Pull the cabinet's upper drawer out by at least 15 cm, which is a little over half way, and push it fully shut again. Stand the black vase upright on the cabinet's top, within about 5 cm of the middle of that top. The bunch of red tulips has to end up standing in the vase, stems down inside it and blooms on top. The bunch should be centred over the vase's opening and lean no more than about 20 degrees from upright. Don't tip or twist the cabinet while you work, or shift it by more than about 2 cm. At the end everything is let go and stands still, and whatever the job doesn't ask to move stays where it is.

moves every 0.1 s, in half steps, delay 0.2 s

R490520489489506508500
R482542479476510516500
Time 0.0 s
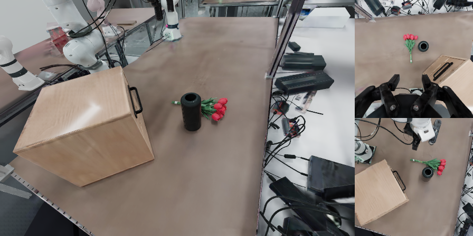C548 R487540409498600503455502411064e380491452

R473568470464514524492
R470576465456518528492
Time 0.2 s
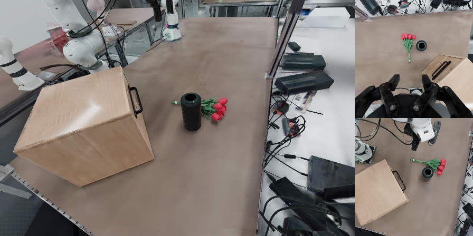C548 R484546406490599492451488414063e381491453

R465580459454518530490
R469578461454518528500
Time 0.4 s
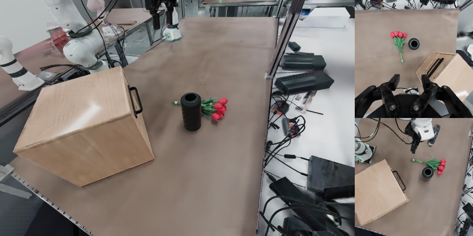C548 R481552403481596481448473419055e382492453

R467578459454518528492
R465576459454518530495
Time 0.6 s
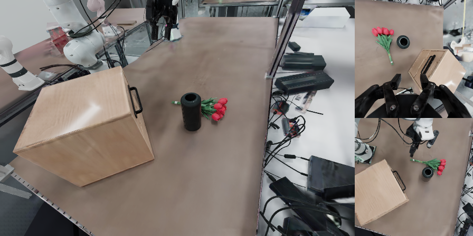C548 R476563398466587463447450432051e386492453

R467576461454518530491
R469574461456518530495
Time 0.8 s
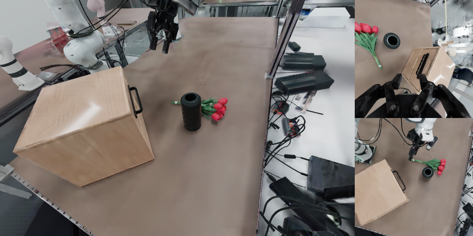C548 R472571394453575452449433445046e392494453

R467574463456518530492
R469572463454520528500
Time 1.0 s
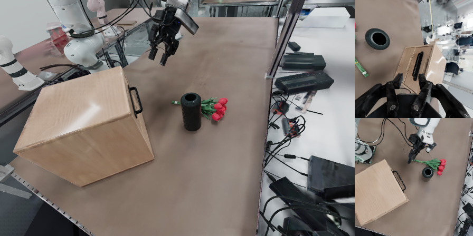C548 R469578391445564446453423457041e398497452

R477560469462516525494
R482548475471512519500
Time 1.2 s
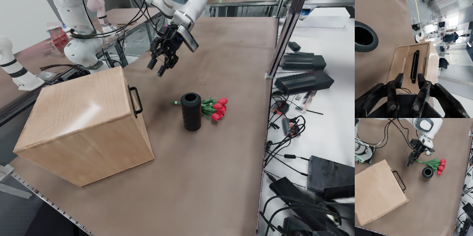C548 R465586387435548441459412474037e407502450

R492516487485506509500
hold
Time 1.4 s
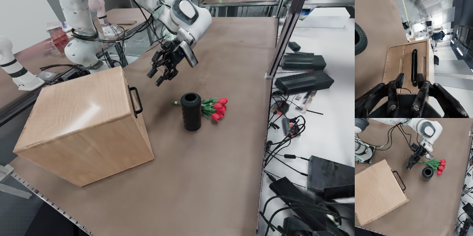C548 R463593383428535440466407487034e415507449

R504490501
R500496502
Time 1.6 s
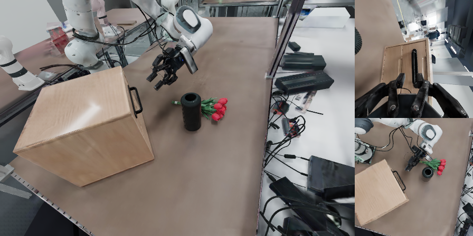C548 R463592383428534440466407488034e416507449

hold
hold
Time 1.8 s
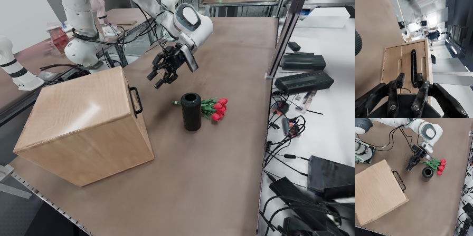C548 R463592383428534440466407488034e416507449

hold
hold
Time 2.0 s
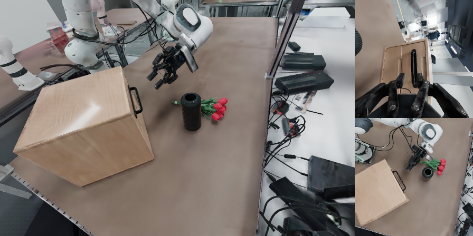C548 R463592383428534440467407488034e416507449

R484506487
R469514471
R447526450
R437530440
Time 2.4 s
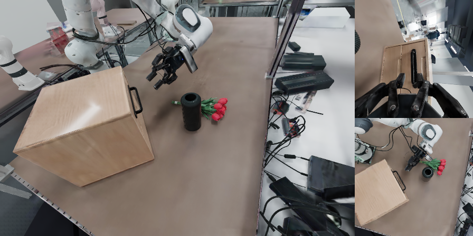C548 R459594380427534440467406488034e414506448

R445526448
R459520462
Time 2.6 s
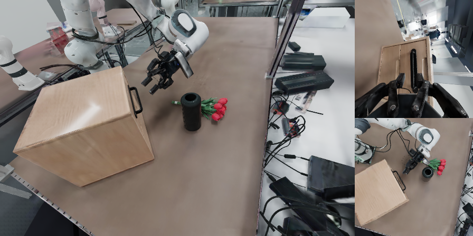C548 R453596375427534440467406488034e412505446

R476510480
R481508485
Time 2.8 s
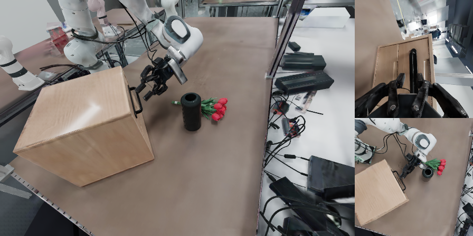C548 R449599371427534440466407488034e410504445

R492504491500500498466
R499502496500500498466
